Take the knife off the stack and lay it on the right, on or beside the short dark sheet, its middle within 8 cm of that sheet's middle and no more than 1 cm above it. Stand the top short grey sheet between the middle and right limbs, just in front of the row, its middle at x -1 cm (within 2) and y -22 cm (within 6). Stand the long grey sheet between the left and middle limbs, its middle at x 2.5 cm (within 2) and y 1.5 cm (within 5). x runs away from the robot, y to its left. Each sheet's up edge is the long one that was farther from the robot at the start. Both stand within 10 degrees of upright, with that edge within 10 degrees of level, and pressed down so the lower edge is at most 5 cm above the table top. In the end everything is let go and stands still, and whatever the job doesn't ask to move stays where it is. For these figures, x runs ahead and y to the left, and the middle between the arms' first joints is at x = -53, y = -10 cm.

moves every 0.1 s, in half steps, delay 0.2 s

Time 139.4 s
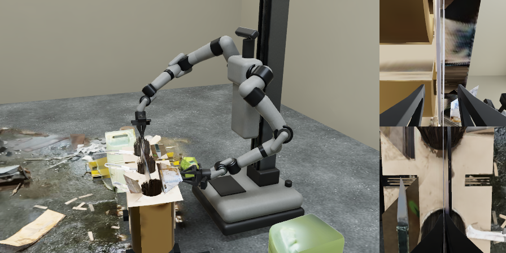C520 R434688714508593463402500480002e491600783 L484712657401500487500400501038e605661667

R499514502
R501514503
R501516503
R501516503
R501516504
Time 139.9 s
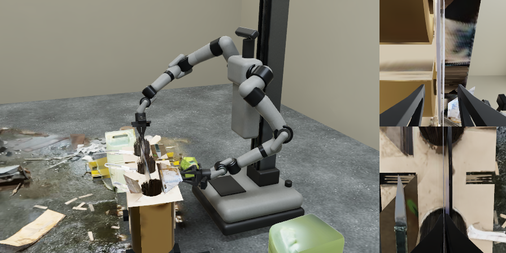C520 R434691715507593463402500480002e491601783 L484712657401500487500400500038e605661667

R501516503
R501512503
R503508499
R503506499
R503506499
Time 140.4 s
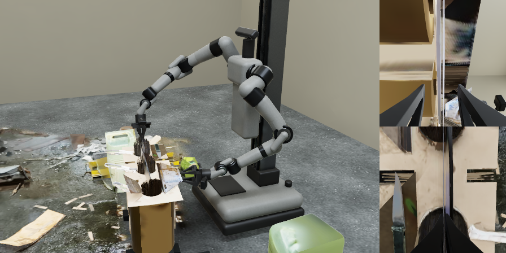C520 R434692715507593463402500481002e492602783 L484712657401500487500400500038e605661667

R503506499
R501506498
R501504498
R503504499
R500500500
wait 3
R500500500500500500514 L500496500500500500481
R500500500500500500508 L498492499500500500481
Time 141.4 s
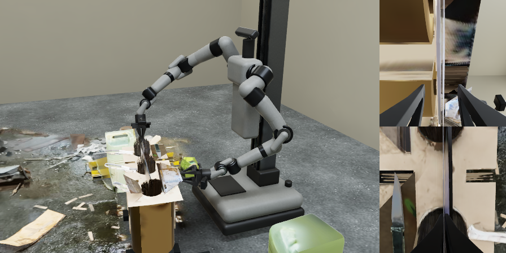C520 R434692715507592462402500481003e491602783 L484712657401500487500400500033e605661667

R500500500500500500505 L500496500500500500491
hold
L503502499498498499483
L503502499498498499483
L503504497501500498495
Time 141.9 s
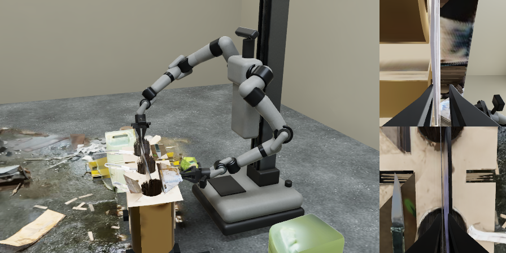C520 R434692715507592462402500481008e491602783 L484711658401500487500400501004e605661667

L501502496
hold
hold
hold
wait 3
R499494502 L499468502498500506499
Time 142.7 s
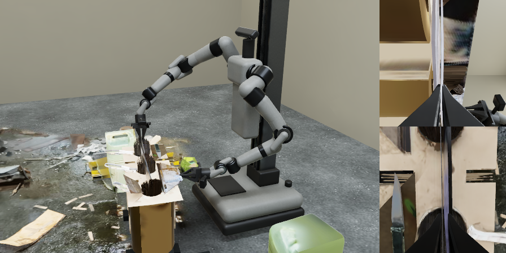C520 R434692715507592462402500480008e492602783 L484710658401499487501400500002e606660667

R499486502 L501438504499500510499
R499484502 L500444500497500508499
R500470500 L503464503496500518499
R497450501 L502466507493500531499
R511442481501502490507 L500466513492502533499
R529446459503504480507 L497468516494504528499
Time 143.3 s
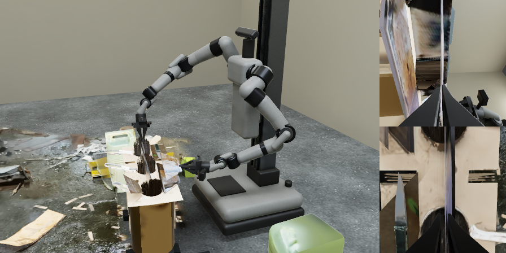C520 R435689716508592463402500480008e491600783 L484699661402485488515401502002e608660667

R539452444502504477505 L496470518495504526499
R544452435500502477505 L494470521495504526499
R544452441501502475505 L495470526497506527499
R539450444501502475500 L498470525497506527499
R537450443501504475505 L496470522495504526499
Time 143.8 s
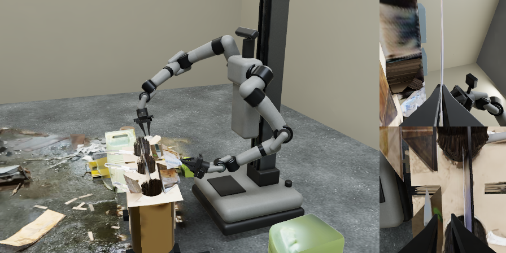C520 R446678705528590466404524485017e490595777 L484691665408461492539408505002e605662670

R537452445501504475505 L495470526495504526499
R538454446500504477500 L495470526497506527499
R538454446502504477506 L496470524497506527499
R540452446502504475505 L496470522495506526499
R538454448500502477500 L496472524496504524499
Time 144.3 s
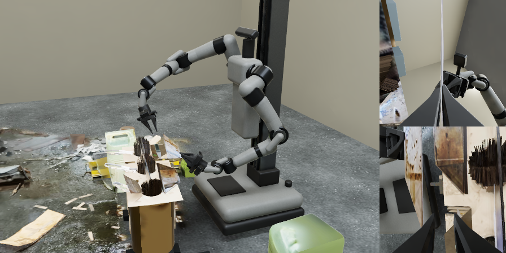C520 R455670695544583467411543489023e489594769 L483685668418443495557418506002e601664672

R524466462499502485500 L496482518498504516499
R519474471500502489505 L497484516499504515499
R518474474500502487505 L499484515497504514499
R516472474500502487500 L498484516497504514499
R514472473499502491500 L498488516498504512499
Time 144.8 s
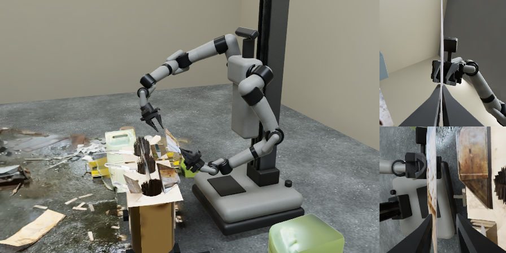C520 R462664687556577468418557492029e489592761 L483681671427432498568427507002e596665674

R512478479498502493500 L499490515499504510499
R510480484498502493500 L500492513499504508499
R507482487500502494500 L500492513498504506499
R505482487 L500492513498502506499
R505482485497500497500 L500492513500502506499
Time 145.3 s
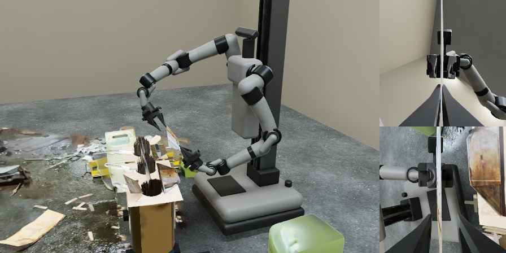C520 R465662683561573468422562493029e489592757 L483679672432427500573432507002e594666674

R507482487498502495500 L499494510500502506499
R507484487500502494500 L499494510498502506499
R503486491 L499496508
R501488492 L499496508
R497490497 L501498509
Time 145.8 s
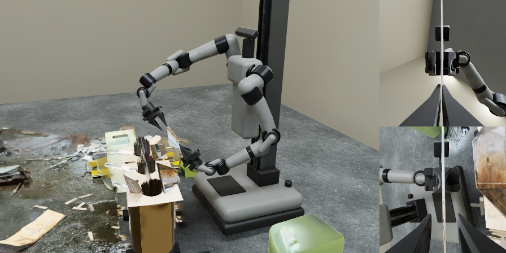C520 R467660681563571468424565494029e489591755 L482678673434425500575434507002e593666675

R497490497 L501498509
R497490497 L501498509
R499492497 L501498509
R498496499 L501498504
hold
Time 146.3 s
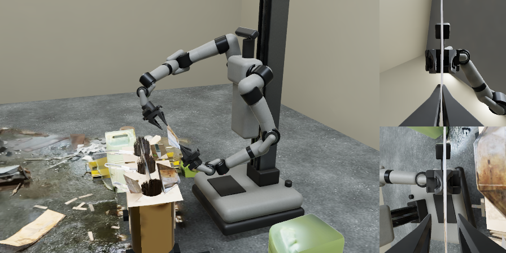C520 R467659681563571468424565494029e489591755 L482677674435424500575435507002e592666675

hold
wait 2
R509510493
R517520487
R521524484
R522520487
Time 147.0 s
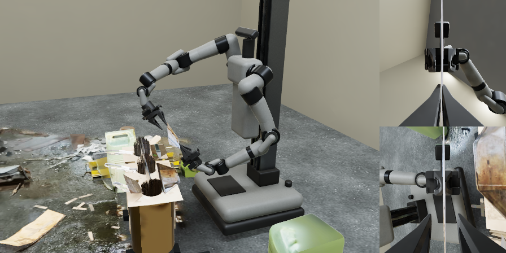C520 R467660680562572468423564494029e489592755 L482677674435424501576435507002e592666675

R520516490499500497491
R518514492498500499491
R517514493499500497495
R514514496
R512512496
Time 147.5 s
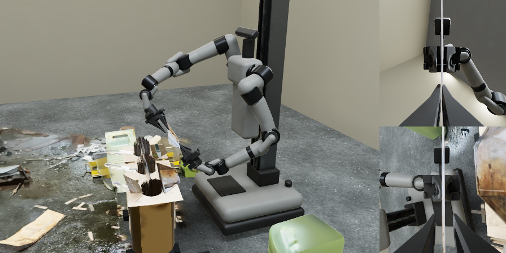C520 R470663677562572468423564493020e489594754 L482677674435424501576435507002e592666675

R515512495
R515512495
R515508495
R510506497
R510504497
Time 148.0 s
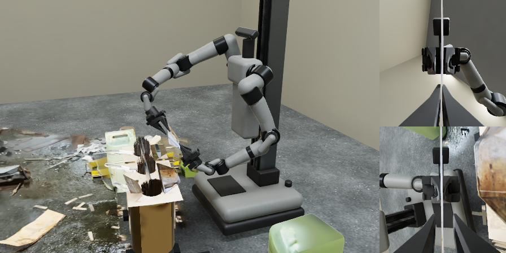C520 R471665677562572467423564494020e489595754 L482677674435424501576435507002e592666675

R510504497
R508504496
R507504498499500497481
R504502499500500500481
R503502499500500500493
hold
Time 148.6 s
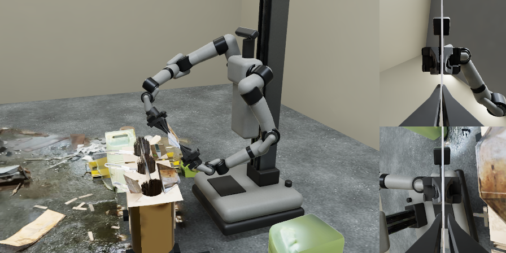C520 R472665677562571467423564494002e489596754 L483677674435424501576435507002e592666675

hold
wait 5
L500500500500500500525
L500500500500500500525
L500500500500500500518
hold
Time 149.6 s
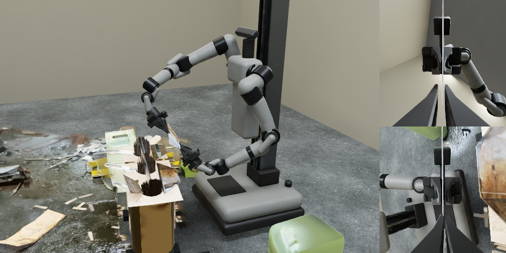C520 R472666676563571467424564494002e489596754 L482677674435424501576435507023e592666675

R497498501
R497498501
R497498503
R485500482498498512499 L520522497500500500513
R474504461496496524499 L543544494500500500513
R477504462496494524499 L539544491501500496508
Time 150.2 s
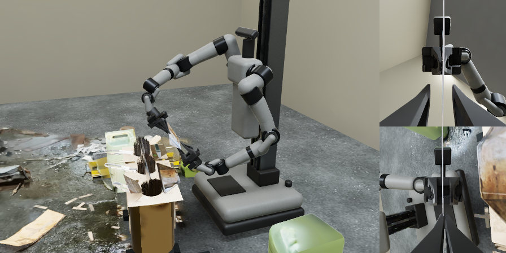C520 R471666675560573467421561493002e489596753 L485678675436423501577437506034e594666674

R480500461496494522499 L540526470
R467504461496496528499 L547510445
R472500465496496524499 L540506440
R477498462496494522499 L540504442e531494492
R468502459496496528499 L547502438e536492494
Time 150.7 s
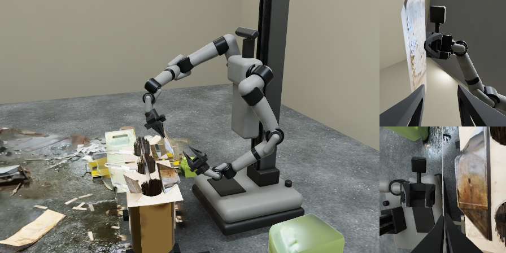C520 R466668665546582467411545488002e490596747 L494684669435424502576435504038e599665673

R473500463498496525499 L544500441
R473498456497494527499 L524502464
R462502451496494535499 L507500479
R463502442494494536499 L502496482
R471502445493494531499 L502496482
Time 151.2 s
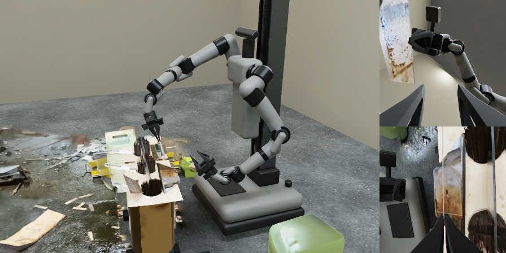C520 R458669655525591466404521484002e493596740 L501684663434424501575435504038e603663671

R479502463496494522499 L502496482
R485516482498496512499 L502498482e502504513
R482524491499500508499 L502498488e501506515
R484526497499500508499
R489520494500498506499
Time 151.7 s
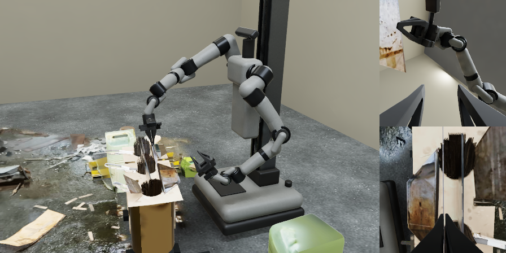C520 R453671648514592464402507480002e495597734 L501683661435424501576435506038e603663672

R490514492500498506499
R492512493
R494510494499498504499
R492510497
R492510497500500506499
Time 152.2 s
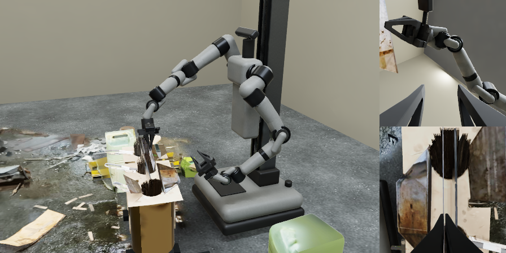C520 R451675647511593464402503479002e496599731 L501684661435424501576435505038e604664673

R491510497500500506499 Le497504514
R495508496 Le499506515
R499502497
hold
R496500501
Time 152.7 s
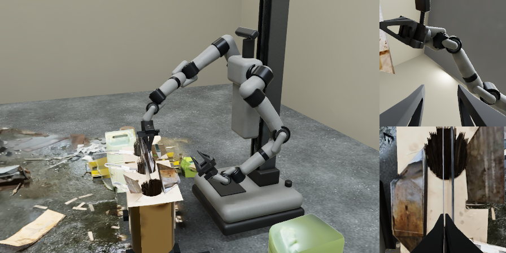C520 R451677647509593463402501479002e497600730 L501683661435424501576435506038e604664674

R496500501
R496500501
R496500501
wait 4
R496502499
R492506499
R494508498501502498499
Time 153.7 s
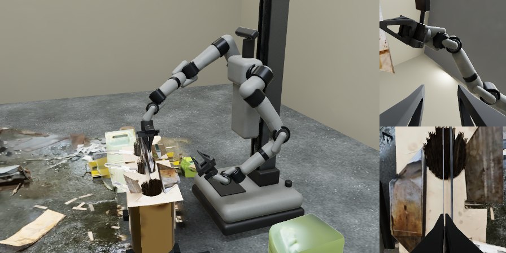C520 R449677647507593463402499479002e497600729 L501683661435424501576435506038e604664674

R499508496
R500506494501502498499
R500506494
R501508496
R503512499
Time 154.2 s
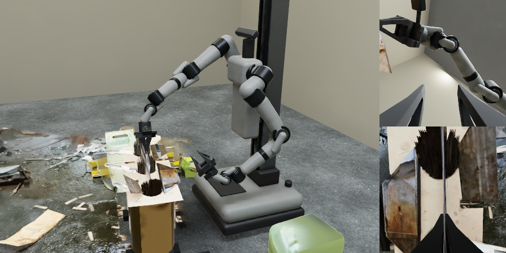C520 R447679646507593463402500481002e498600726 L501683661435424501576435506038e604664674

R504514501
R504514501
R502512501
R504512499
R504508499
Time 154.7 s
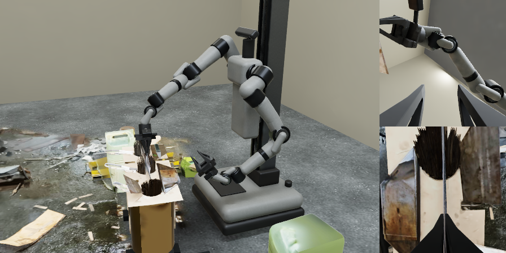C520 R447681646507593463402500481002e499601725 L501683661435424501576435506038e604664674

R502508501
R501510503
R501512503
R501514504
R502514505
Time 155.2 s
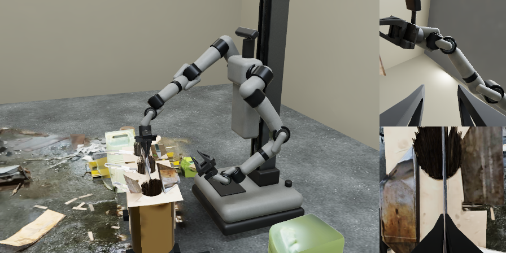C520 R447683646507593463402500481002e499602725 L501683661435424501576435506038e604664674

R501512504
R501512504
R500514506
R501512504
R501512504
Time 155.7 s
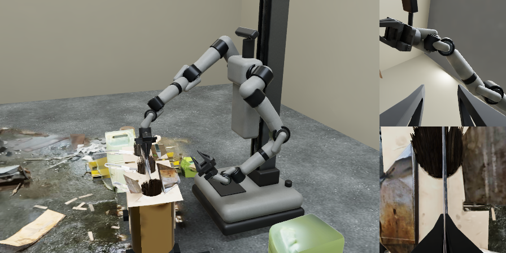C520 R447686647507593463402500481002e499603725 L501683661435424501576435506038e604664674

R501512504
R501512504
R501512503
R501514504
R501514504
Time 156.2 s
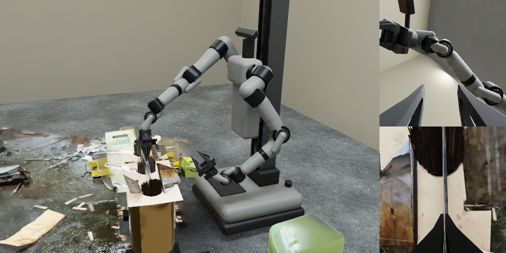C520 R447689648507593463402500481002e499605725 L501683661435424501576435506038e604664674

R501514504
R502512505
R501510504
R501506503
R501506503
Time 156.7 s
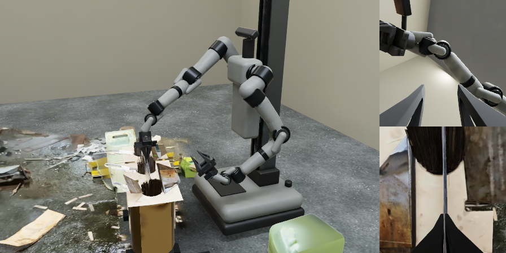C520 R447691648507593463402500481002e499607725 L501683661435424501576435506038e604664674

hold
hold
hold
hold
R502500501500500500514
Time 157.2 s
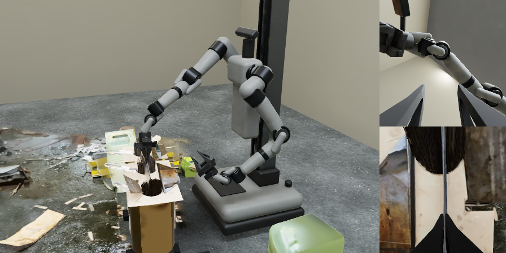C520 R447692649507593463402500481002e499607725 L501683661435424501576435506038e604664674

R502500501500500500508
R502500501498502499505
hold
hold
R497500503
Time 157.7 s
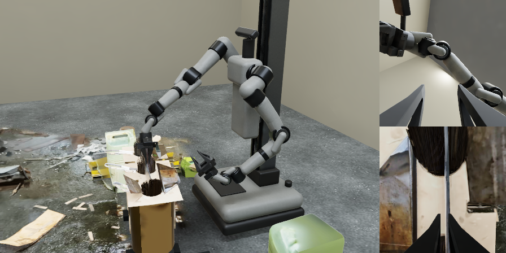C520 R448692648508592463402500481008e500607725 L501683661435424501576435506038e604664674

R497500503
hold
R499492502
R499484502
R496464501
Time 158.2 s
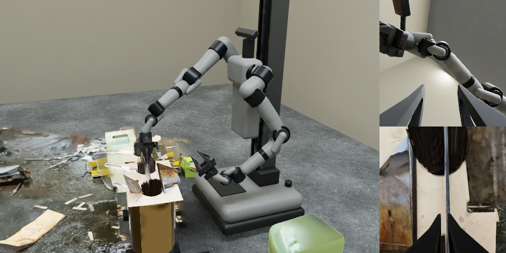C520 R448692649508592463402501481008e499605726 L501683661435424501576435506038e604664674

R495452502
R495426502501500503519
R494410506501500503519
R497402533499500502535
R504404559500500500526
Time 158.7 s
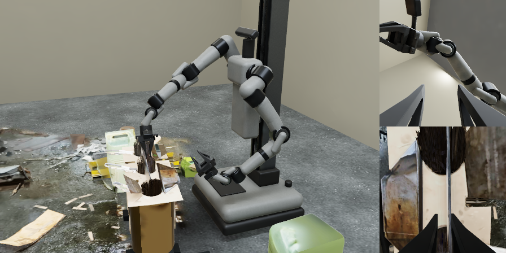C520 R448678649508592463402501481025e496600732 L501683661435424501576435506038e604664674

R494448553502502501514
R484484528
R503506503
R510506497
R508506496
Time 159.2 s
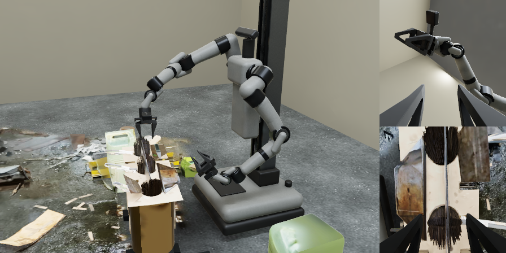C520 R447665657507592462402500482049e492593744 L501683661435424501576435506038e604664674

R508506496
R508504496
R504502499
hold
hold
hold
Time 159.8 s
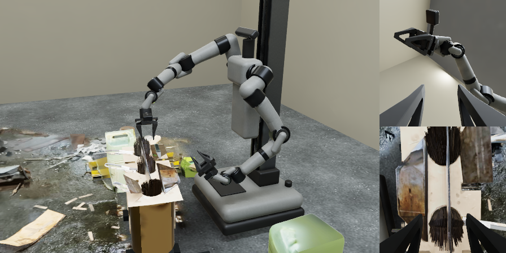C520 R448666657508592463402501482049e492593744 L501683661435424501576435506038e604664674

hold
hold
hold
hold
hold
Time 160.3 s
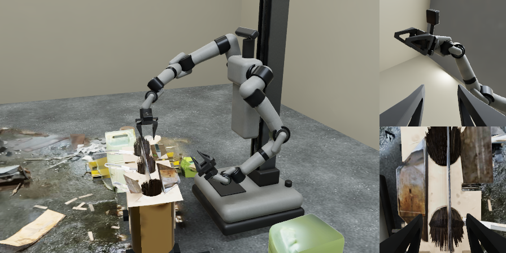C520 R448666657508592462402500481049e492593744 L501683661435424501576435506038e604664674

hold
hold
hold
hold
hold
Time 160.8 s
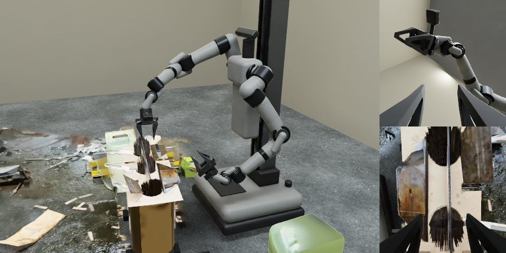C520 R448666657508592462402500481049e492593744 L501683661435424501576435506038e604664674

done
